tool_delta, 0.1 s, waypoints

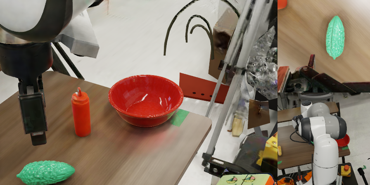R -163 427 530, 0 100 0, 25 0 -97, 88. Camera 556, 0 56 83, 100 0 0

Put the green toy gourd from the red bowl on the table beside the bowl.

R497498502501500501501
